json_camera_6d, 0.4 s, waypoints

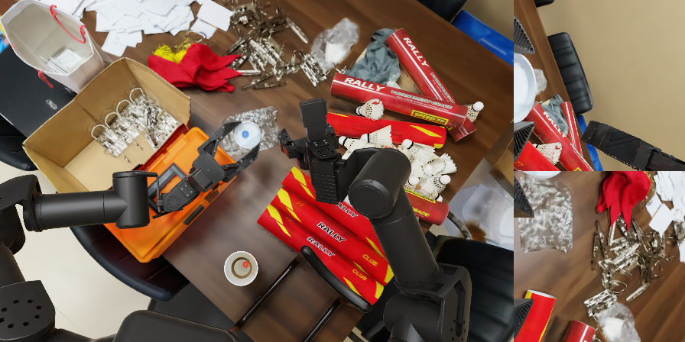R 111 -99 922, -11 -43 90, 98 -21 2, 77. L -20 -90 952, 72 -65 23, 64 76 15, 67. Camera 1169, 0 -21 -98
{"right": {"position": [0.111, -0.099, 0.922], "rotation": [-0.175, -0.878, -0.446, 0.978, -0.206, 0.020], "gripper": 0.077}, "left": {"position": [-0.020, -0.090, 0.952], "rotation": [0.270, -0.041, -0.962, 0.638, 0.756, 0.147], "gripper": 0.067}}

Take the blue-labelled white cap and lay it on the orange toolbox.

{"right": {"position": [0.111, -0.099, 0.922], "rotation": [-0.176, -0.878, -0.446, 0.978, -0.206, 0.021], "gripper": 0.076}, "left": {"position": [-0.117, -0.079, 0.981], "rotation": [0.156, -0.344, -0.926, 0.878, 0.478, -0.030], "gripper": 0.055}}
